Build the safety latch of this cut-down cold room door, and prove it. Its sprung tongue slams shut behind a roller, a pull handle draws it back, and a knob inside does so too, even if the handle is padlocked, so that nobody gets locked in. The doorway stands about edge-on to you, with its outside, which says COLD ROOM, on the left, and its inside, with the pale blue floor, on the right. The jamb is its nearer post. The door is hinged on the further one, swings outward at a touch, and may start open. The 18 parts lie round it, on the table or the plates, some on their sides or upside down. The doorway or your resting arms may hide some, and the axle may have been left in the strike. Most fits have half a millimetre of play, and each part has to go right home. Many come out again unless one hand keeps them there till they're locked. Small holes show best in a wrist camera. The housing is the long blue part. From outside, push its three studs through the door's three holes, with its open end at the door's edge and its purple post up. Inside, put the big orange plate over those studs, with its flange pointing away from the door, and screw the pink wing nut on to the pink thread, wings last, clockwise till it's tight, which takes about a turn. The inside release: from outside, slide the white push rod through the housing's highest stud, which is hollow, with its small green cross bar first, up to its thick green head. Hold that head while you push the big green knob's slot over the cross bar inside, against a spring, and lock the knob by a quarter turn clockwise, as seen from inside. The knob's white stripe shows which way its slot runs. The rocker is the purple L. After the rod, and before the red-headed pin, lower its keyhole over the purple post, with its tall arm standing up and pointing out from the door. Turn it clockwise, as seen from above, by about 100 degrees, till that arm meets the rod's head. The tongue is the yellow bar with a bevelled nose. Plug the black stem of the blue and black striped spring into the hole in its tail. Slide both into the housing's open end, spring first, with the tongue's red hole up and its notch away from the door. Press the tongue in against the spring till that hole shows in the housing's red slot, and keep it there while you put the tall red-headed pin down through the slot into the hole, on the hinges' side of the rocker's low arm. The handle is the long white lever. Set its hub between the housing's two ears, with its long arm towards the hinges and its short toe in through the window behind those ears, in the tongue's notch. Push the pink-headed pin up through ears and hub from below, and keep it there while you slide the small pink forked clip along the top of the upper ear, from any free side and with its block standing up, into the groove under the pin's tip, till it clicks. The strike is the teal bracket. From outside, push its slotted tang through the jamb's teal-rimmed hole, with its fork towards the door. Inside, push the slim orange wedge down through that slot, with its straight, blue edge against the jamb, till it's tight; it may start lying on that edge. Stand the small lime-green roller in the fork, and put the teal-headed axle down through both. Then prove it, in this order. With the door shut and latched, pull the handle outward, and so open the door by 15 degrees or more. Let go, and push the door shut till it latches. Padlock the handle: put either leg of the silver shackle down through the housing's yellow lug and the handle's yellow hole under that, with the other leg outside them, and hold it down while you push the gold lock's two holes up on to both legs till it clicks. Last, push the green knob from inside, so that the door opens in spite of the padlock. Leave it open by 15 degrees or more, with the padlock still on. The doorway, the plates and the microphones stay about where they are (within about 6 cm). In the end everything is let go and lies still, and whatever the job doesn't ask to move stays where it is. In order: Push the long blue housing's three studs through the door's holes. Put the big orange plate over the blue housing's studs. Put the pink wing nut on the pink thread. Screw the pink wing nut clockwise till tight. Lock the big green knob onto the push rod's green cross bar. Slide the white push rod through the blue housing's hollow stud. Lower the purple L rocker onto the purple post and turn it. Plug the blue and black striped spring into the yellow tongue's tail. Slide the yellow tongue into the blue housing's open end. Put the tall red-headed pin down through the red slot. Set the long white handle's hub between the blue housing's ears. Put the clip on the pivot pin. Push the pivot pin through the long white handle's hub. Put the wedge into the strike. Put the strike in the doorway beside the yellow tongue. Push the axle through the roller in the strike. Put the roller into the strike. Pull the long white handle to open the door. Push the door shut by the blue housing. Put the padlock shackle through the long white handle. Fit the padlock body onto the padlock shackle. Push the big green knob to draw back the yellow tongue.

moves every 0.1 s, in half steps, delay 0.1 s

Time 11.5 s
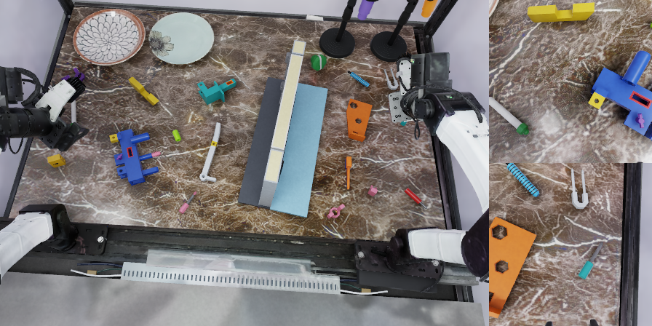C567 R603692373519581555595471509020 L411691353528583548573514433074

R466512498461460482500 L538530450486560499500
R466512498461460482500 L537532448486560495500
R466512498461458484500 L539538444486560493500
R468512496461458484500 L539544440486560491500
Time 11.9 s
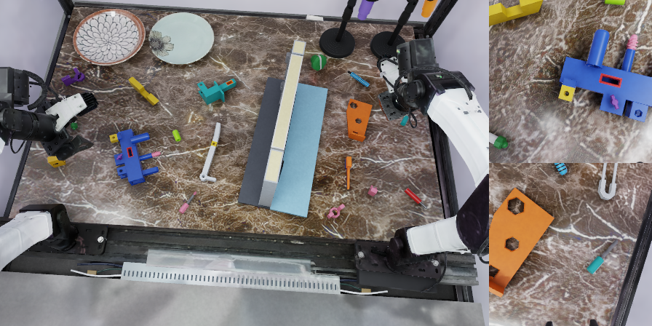C567 R599695374518589543589467531020 L414696348537587534554510416074

R468512494459458486500 L541544438485560487500
R468512494459458486500 L534528452489544489500
R466512492457458488500 L526510467493530488500
R467512490457456488500 L519496477498518490500
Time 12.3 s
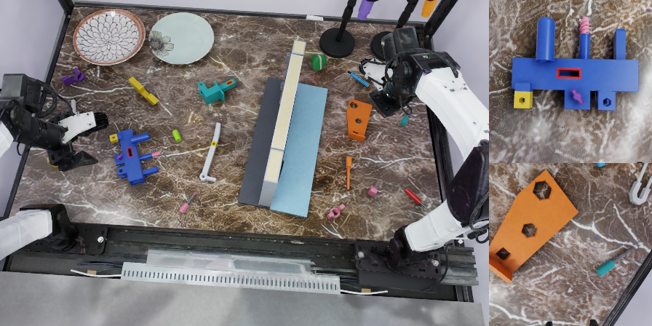C567 R595699375518594529579469552020 L417703343543588519534503406074

R467512488457456488500 L517496481496512490500
R469512485455456490500 L515496481496510490500
R469512483455456490500 L515496483494508490500
R471510483456460492500 L511496485496506492500
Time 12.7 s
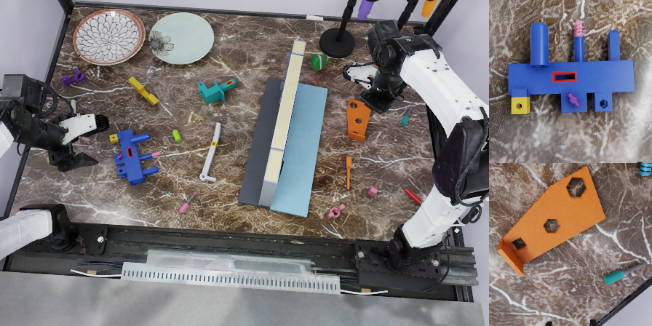C567 R591702376519597514566477571020 L418703342545587518530504405074

R473508481460464494500 L509498490496504494500
R477506479464468496500 L504498494
R479502479468472496500
R481500481470474495500
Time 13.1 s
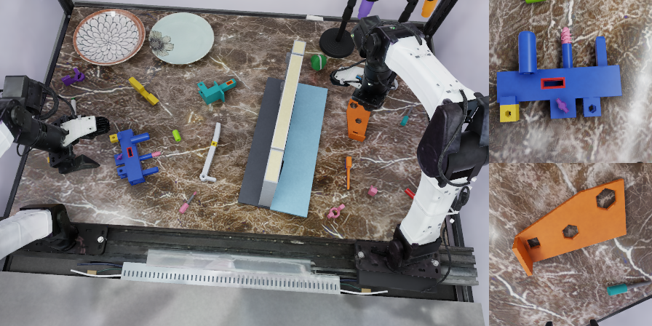C567 R587705376521598502554487583020 L420702340549586514527501404074

R479500483470474497500
R481502483472476497500
R487498481478482499500
R491494478484488499500
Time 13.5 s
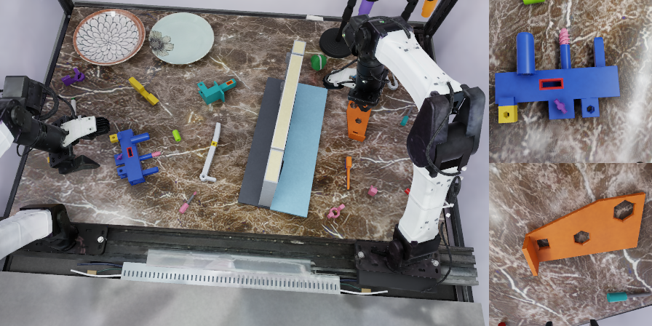C567 R585706377522597495545495589020 L420702340549586514527500404074

R493490480488492501500
R493488484490494500500
R493488486492496500500
R493490486492496500500
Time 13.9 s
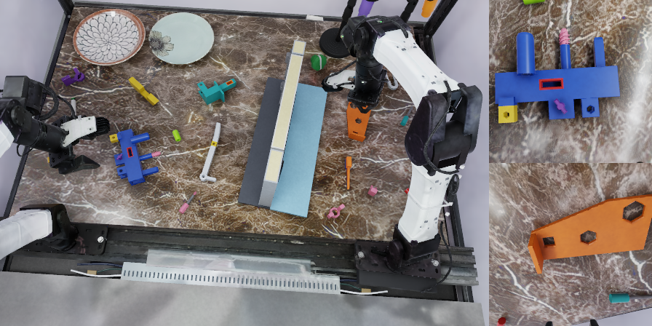C567 R585706376523597492543497590020 L420702340549586514527500404074

R493494486492496500500
R495498488494498500500
R498500494
hold
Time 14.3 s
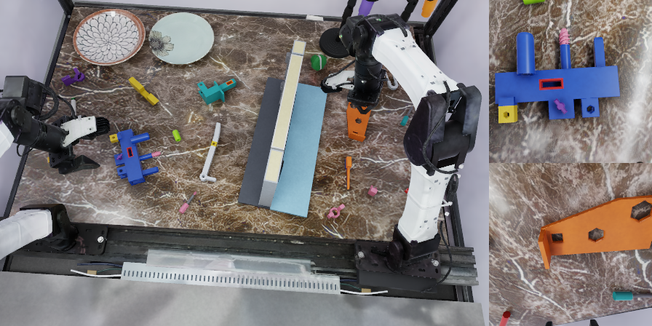C567 R584705374523597490541500591020 L420702340549586514527500404074

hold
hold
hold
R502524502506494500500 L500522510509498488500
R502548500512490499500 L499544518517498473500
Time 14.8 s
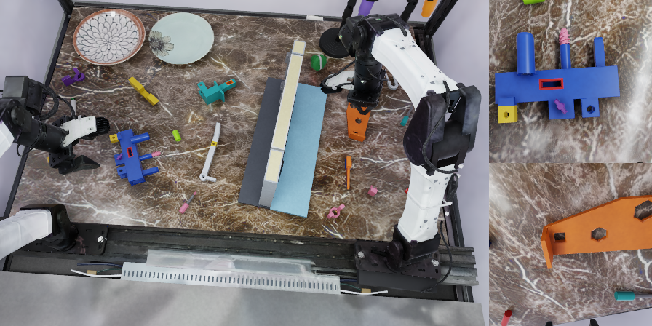C567 R584705374523597489541501591020 L420703340549586514527500404074

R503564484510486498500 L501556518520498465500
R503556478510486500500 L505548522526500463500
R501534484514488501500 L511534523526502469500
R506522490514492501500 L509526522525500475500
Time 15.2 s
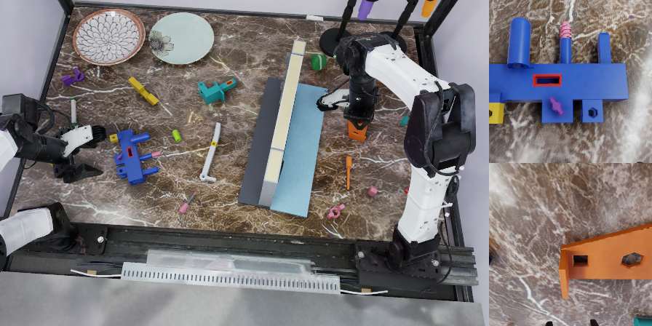C567 R584717368524596486536505593020 L419713339559579518532498405074

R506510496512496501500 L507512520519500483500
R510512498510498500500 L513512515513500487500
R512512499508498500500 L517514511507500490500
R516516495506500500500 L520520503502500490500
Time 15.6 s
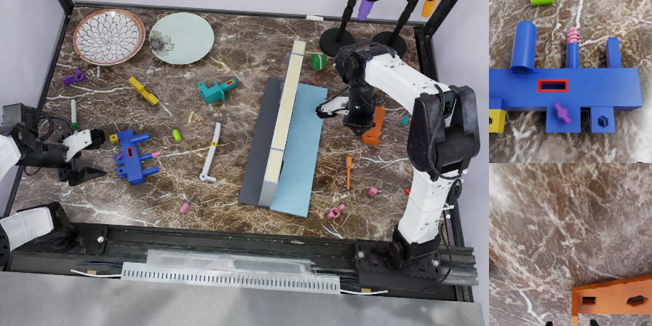C567 R584721366524596487534504594020 L419716341564573524533502406074

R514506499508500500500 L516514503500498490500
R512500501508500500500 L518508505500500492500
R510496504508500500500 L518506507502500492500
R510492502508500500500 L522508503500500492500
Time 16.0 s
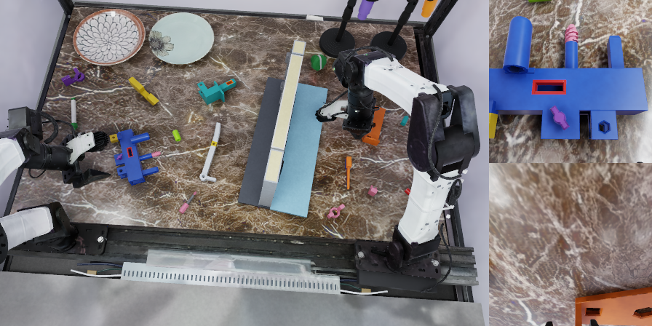C567 R585724366524596488533504594020 L421719341565572524533502406074

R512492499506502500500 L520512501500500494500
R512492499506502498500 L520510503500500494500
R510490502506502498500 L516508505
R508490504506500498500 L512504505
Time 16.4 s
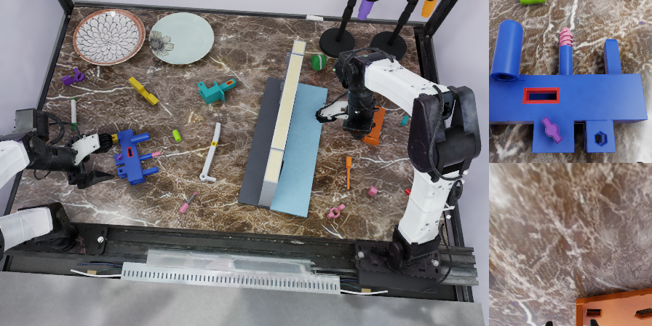C567 R585724365523597488533503594020 L423721340566572523532501405074

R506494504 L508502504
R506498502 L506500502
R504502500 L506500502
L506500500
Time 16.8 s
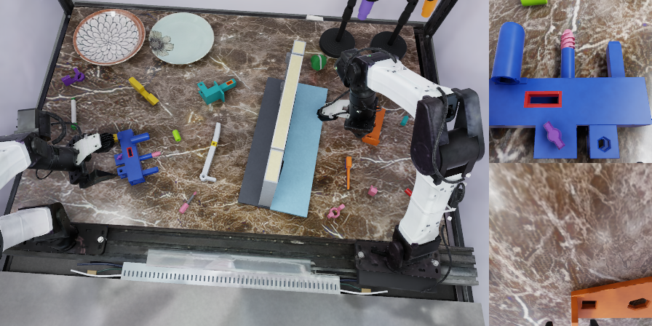C567 R586722366524597491533500594020 L423721341566572523532501405074

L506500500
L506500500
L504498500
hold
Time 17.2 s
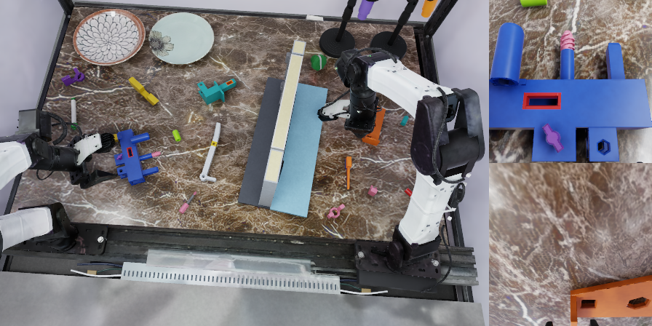C567 R586722366524597491533500594020 L424722341566571523533501405074

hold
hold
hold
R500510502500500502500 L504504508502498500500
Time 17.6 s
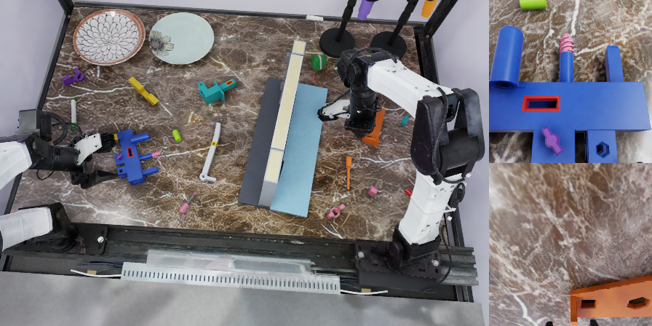C567 R586722366524597491533500594020 L424722341567571523532500405074

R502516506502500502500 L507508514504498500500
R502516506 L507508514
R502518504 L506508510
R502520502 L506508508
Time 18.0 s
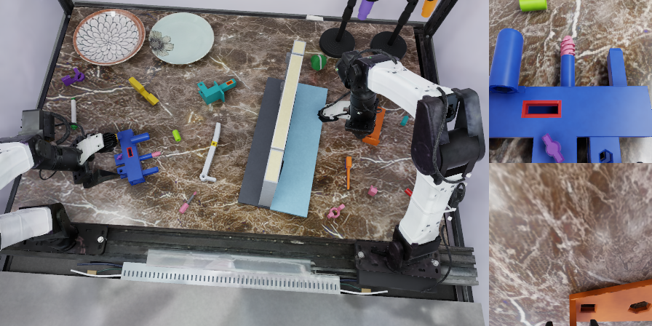C567 R586724366524597492533500594020 L425722342567570524532501405074

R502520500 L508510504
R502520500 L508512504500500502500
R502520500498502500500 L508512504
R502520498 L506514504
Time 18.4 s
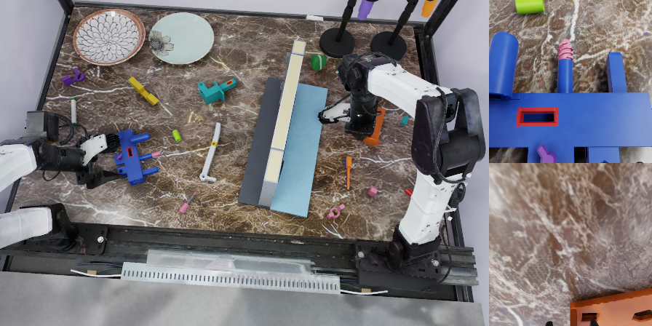C567 R587726366524597492533500594020 L427724342568569523532500405074

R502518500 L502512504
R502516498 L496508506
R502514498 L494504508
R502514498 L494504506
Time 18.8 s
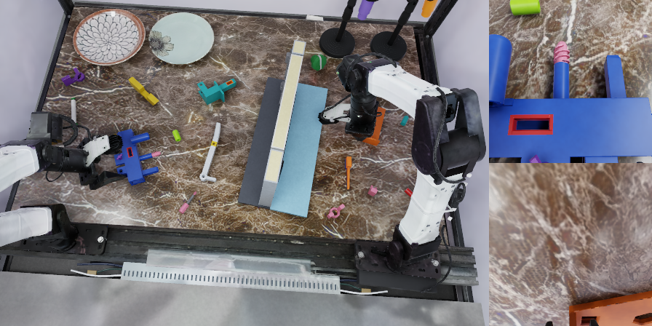C567 R587726366524597492533499594020 L429725342569569523532500405074

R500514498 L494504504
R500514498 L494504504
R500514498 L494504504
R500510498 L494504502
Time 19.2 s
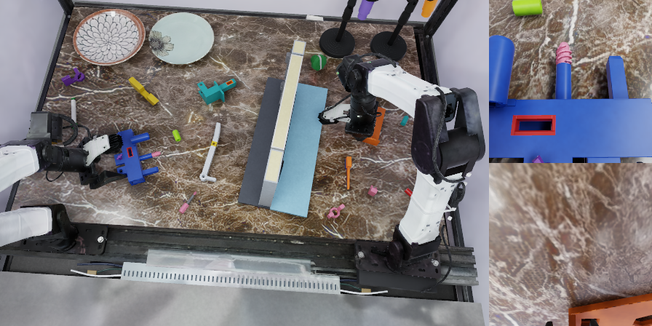C567 R587727366524597492534500594020 L428725342569569523532500405074

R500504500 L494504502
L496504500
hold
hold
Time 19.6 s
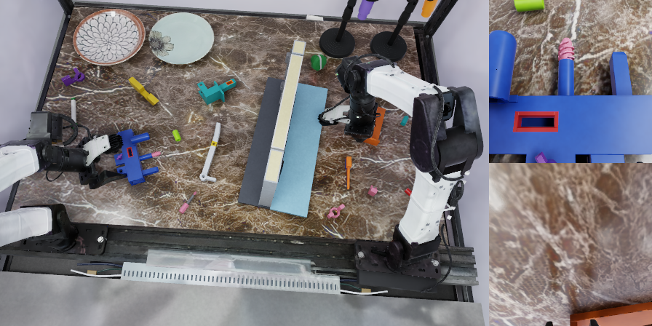C567 R587728366524597491534501594020 L428725342567570524533501405074

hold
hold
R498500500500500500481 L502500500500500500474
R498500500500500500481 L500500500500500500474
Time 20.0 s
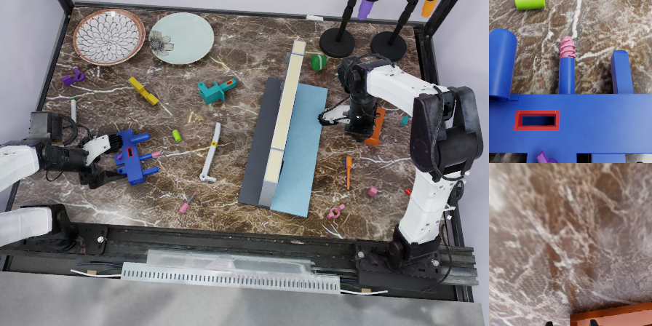C567 R587728366524597491534501594014 L428725342567570524533501405069

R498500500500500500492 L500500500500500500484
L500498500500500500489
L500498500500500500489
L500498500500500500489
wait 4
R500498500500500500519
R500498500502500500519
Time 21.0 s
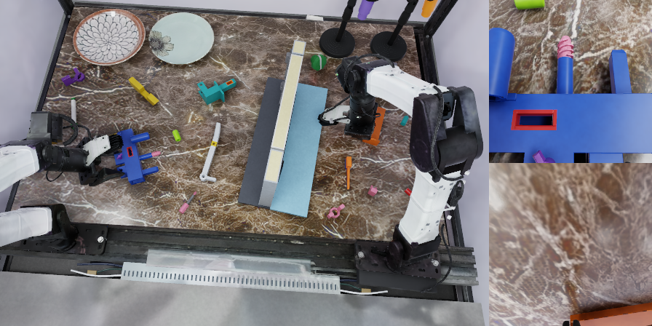C567 R587728366524597491534501594002 L428725342567571524533501405059

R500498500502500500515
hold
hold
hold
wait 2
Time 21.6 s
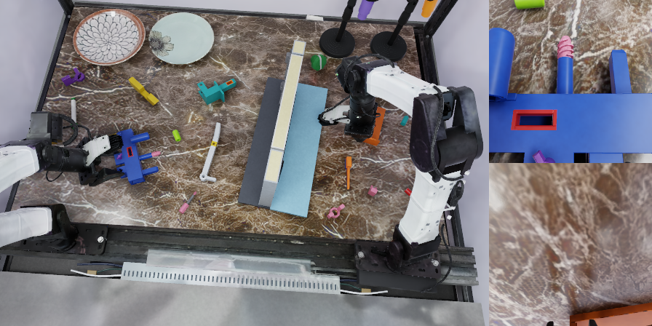C567 R587728366524597491534500594018 L428725342567571524533501405059

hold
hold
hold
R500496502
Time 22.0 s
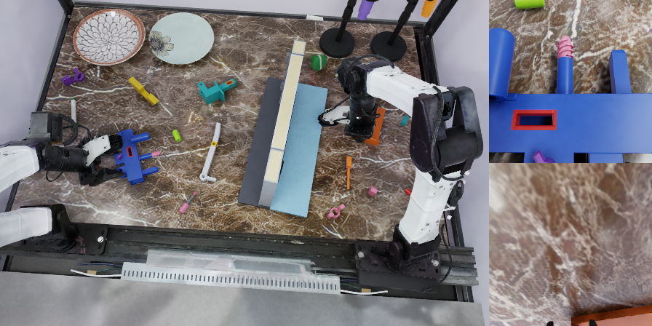C567 R587729366524597491534501594018 L428725342567571524533501405059

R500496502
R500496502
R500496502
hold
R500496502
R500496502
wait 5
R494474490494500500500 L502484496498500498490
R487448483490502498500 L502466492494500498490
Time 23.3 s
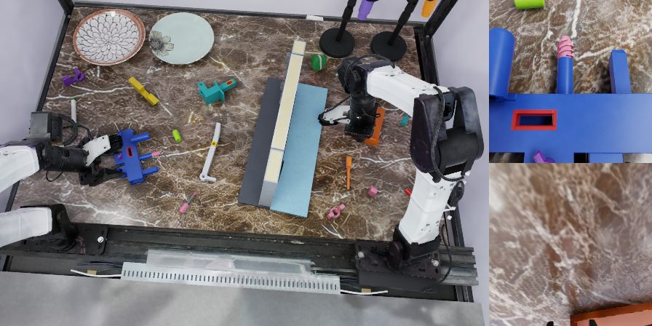C567 R587728366524597491534500594018 L428725342567571524533501405059

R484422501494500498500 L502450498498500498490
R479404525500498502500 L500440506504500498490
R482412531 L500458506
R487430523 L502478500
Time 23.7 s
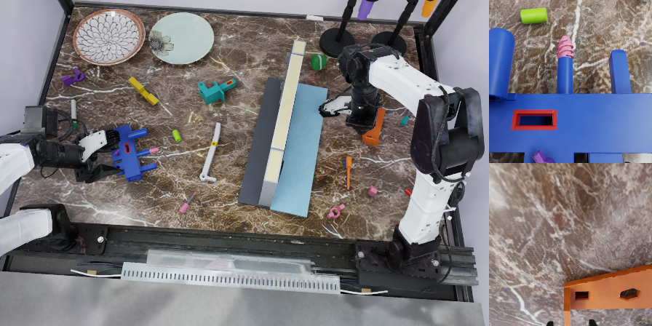C567 R586718369524597492535499594018 L428718342567571524533501405059

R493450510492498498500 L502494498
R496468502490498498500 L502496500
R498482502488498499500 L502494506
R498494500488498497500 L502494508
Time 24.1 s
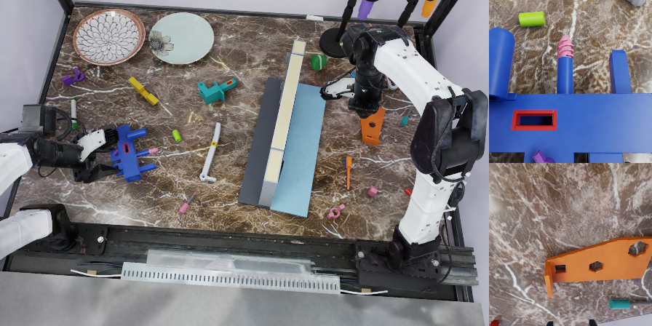C567 R585708373523597496535496594018 L428717341567571522533499405059

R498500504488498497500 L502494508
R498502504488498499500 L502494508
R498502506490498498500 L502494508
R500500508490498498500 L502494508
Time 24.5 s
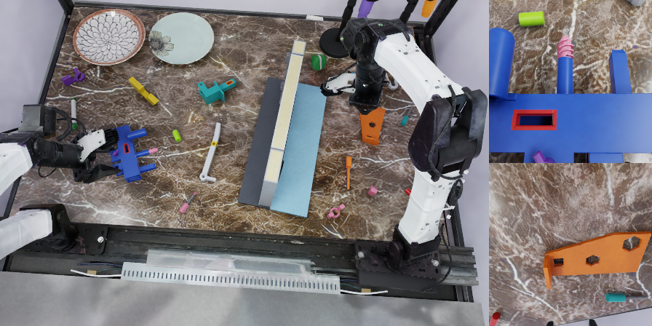C567 R584705374523597495535497594018 L428717341567571522533499405059

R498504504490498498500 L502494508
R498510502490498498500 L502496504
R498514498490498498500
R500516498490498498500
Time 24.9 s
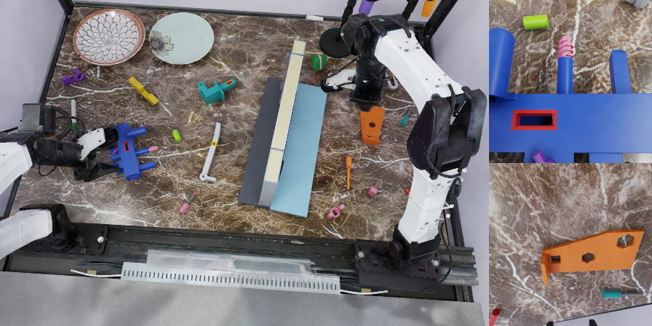C567 R584703375523597495535497594018 L428717342567571524533501405059

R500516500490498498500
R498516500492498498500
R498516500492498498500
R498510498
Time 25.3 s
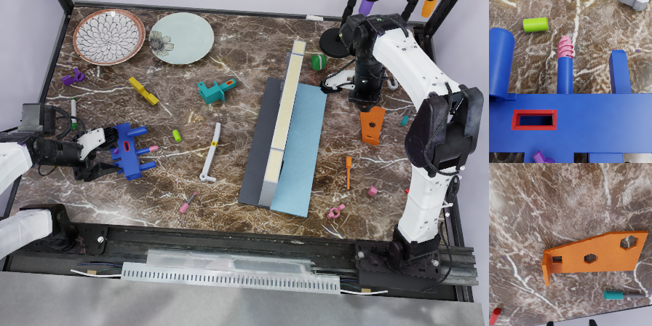C567 R584705375524597492535499594018 L428716342567570524532501405059

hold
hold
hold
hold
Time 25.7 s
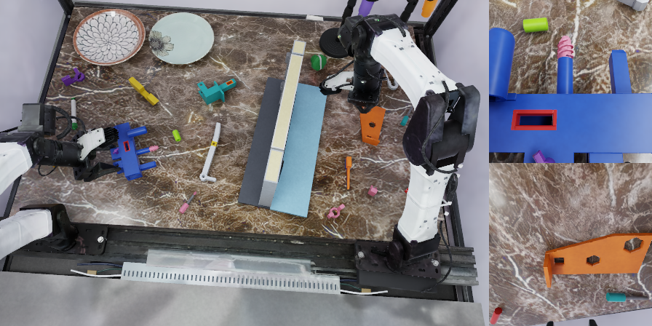C567 R584705375524597491535500594018 L428716342567570524532501405059

hold
R514520493506496502500
R529540487512496501500
R539552472510496502500
R541538474514498503500
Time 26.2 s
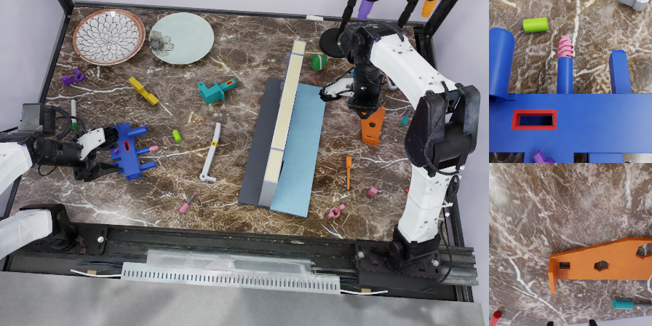C567 R586711371525596488533503594018 L428716342567570524532501405059

R535522486516500503500
R529520489516500501500
R520514493512498501500
R516516493510498500500
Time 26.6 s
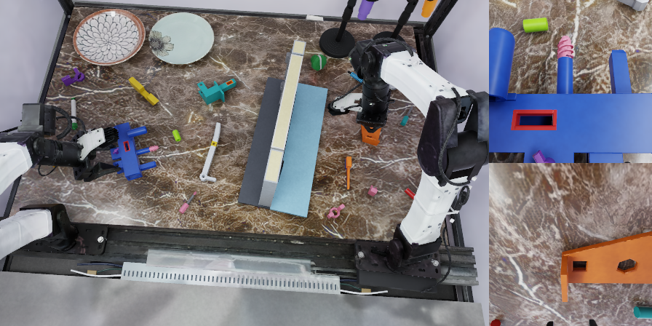C567 R591716366524597489533502594018 L428716342567570524532501405059

R514512495508500500500
R516512491508500500500
R514506493506500500500
R512506495508500500500
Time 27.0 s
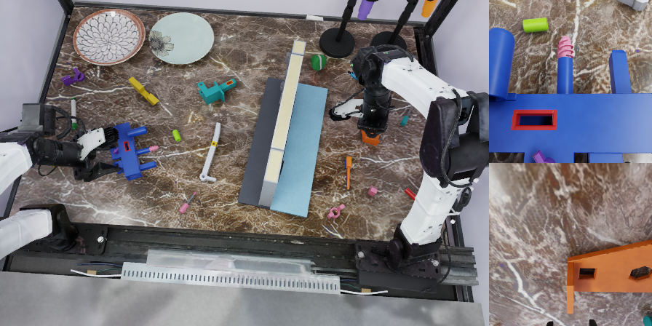C567 R593720364524596489533503594018 L428716342567570524532501405059

R510506500508500500500
R510510496506502500500
R512510495506502500500
R512510495
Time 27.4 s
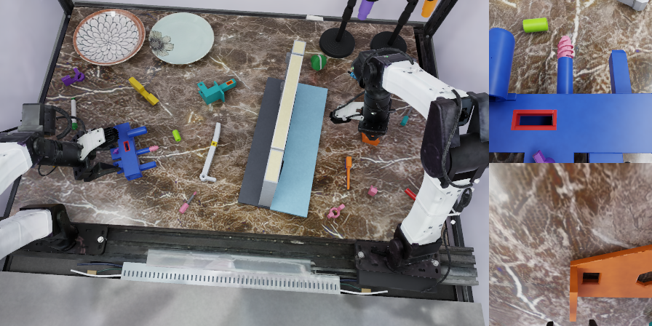C567 R594722364524597489533503594018 L428716342567570524532501405059

R510508498
R508502498
R506498500506500498500
R506498498
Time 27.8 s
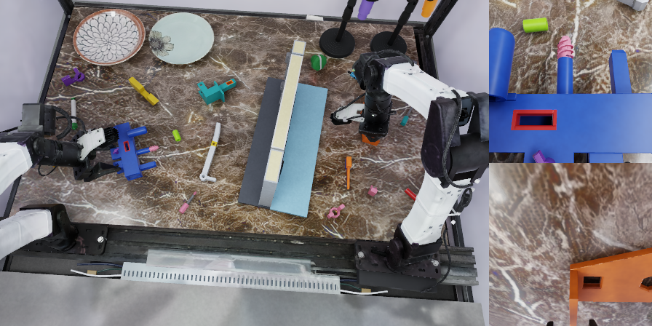C567 R594723363523597489533503594018 L428716342567570524532501405059

R506498498
R506498498
R506496498
R504494502
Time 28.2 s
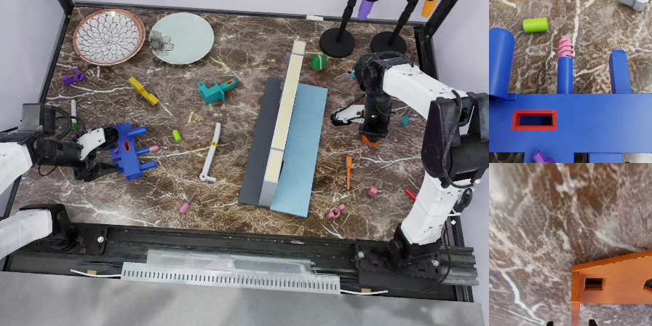C567 R594724363524596489533503594018 L428716342567570524532501405059

R502494504
R502498502
hold
hold
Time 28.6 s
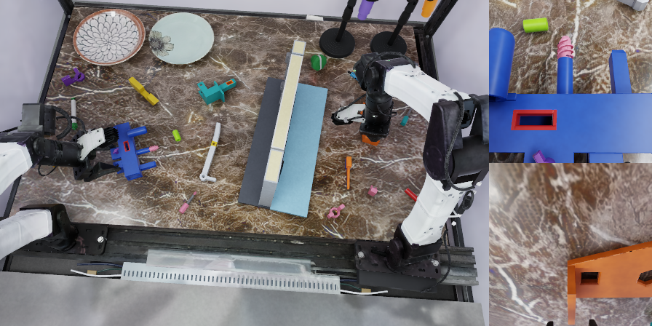C567 R595723363524597491533500594018 L428716342567570524532501405059

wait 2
R502508502
R504514504502500502500
R504514504
R504518502
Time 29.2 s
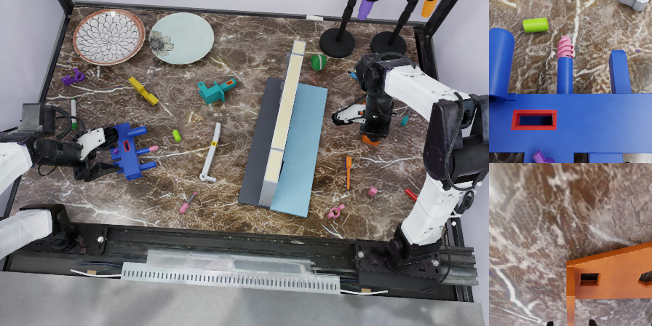C567 R595724363524597491534500594018 L428716342567570524532501405059

R502516502
R502516500
R502518498498500500500
R502520498
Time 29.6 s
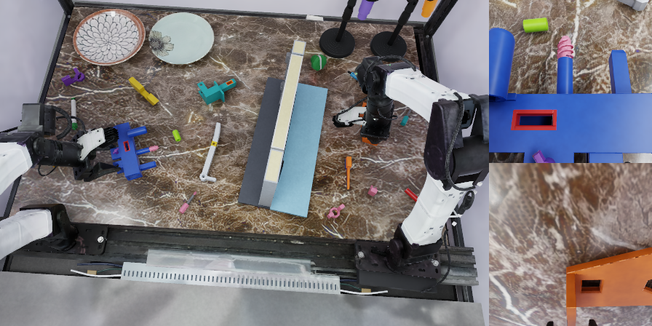C567 R596725363524597492534499594018 L428716342567570524532501405059

R502520498
R502518496
R502514498
R500512500
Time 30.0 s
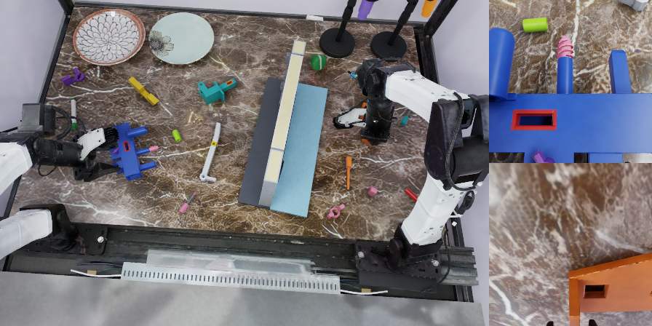C567 R596727363524597492534499594018 L428716342567570523532501405059

R500512498
R500510498
R500510498
R500510496
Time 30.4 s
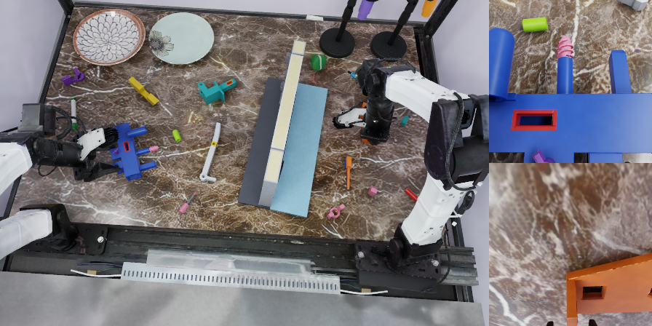C567 R596727363524597492534499594018 L428716342567570523532501405059

R500510496
R500508498
R500504498
hold
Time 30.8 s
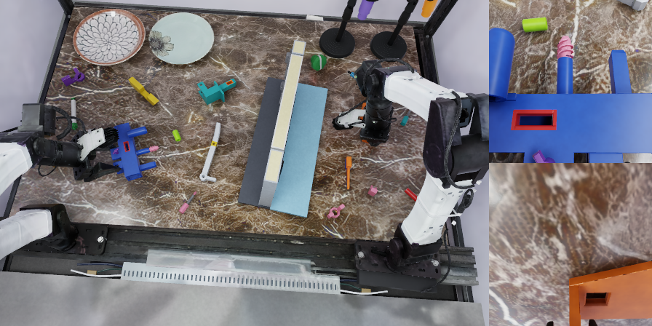C567 R597728363524597491534500594018 L428716342567570523532501405059

hold
hold
hold
R500500500500500500482
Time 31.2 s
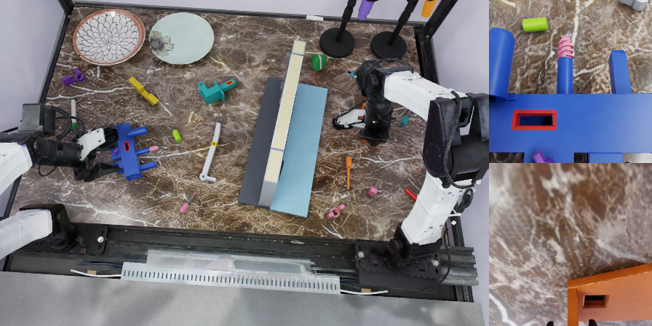C567 R597728363524597491534500594018 L428716342567570523532501405059

R500500500500500500482
R500500500500500500492
hold
hold
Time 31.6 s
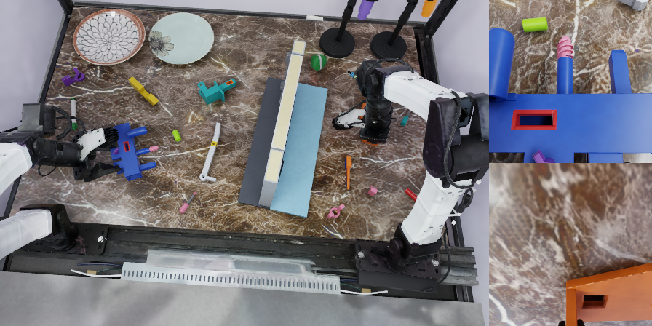C567 R597728363524597491534500594005 L428716342567570523532501405059

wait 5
R496476492496502502496 L528490509500512502490
R491454486494502506496 L555482517500526502490
R491446484494504506496 L561478523500528502490
R481442489501508512496 L568466539504528502490
R474442499511512519496 L570462543506524502490
R466442506519514525496 L580456544508526502490
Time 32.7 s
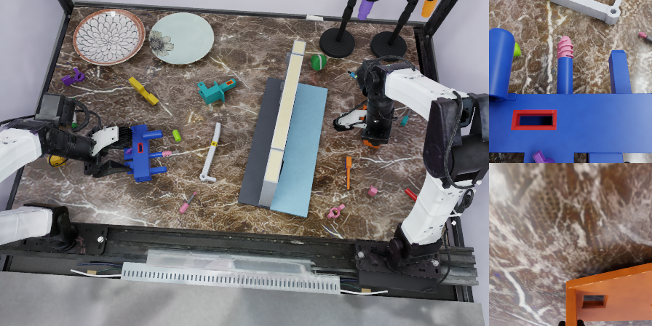C567 R596725360523596486534505594005 L437715342571570509516497401059

R464446506525516527496 L586456540508526502490
R464454502527518529496 L586462538504522504490
R466466498527516529496 L584464536504520504490
R464470498526518531496 L586462536504516504490
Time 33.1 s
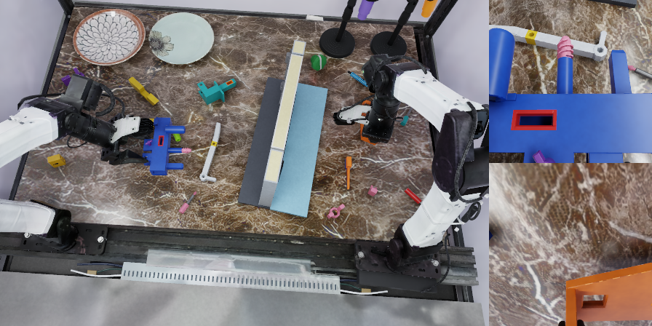C567 R592720359512599493538501592005 L450709346572570498499498400059

R460472502528516533496 L586462536504514504490
R456470502528516535496 L588462534502512504490
R464474506521514529496 L561472527502506504490
R464472508522514531496 L561474527502504504490
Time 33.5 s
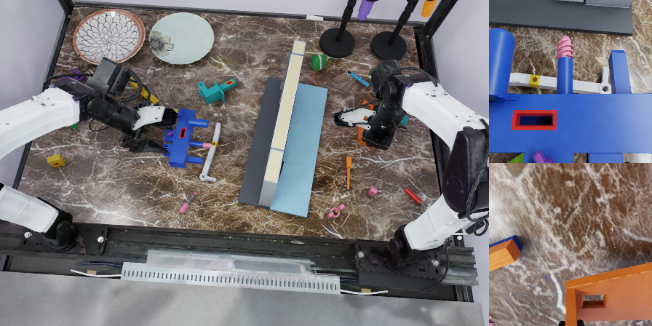C567 R589718356501600501543499590005 L463704350571570491488499401059

R462472508524514531496 L565472525502504504490
R458472500524512535496 L584464532504508504490
R464470504521510529496 L567468527506506502490
R456466508526510535496 L565470525504504504490
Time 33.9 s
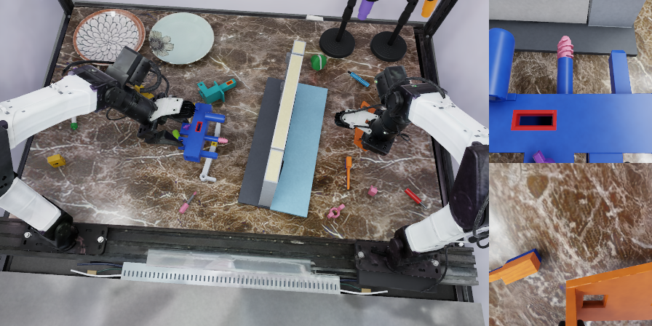C567 R585717354490599507547499588005 L473701353571570487483498401059

R452466504528512541496 L563470521500502506490
R444464495530510549496 L573468526502502504490
R438456495533510552496 L575466524504504502490
R432452499535508556496 L563472519
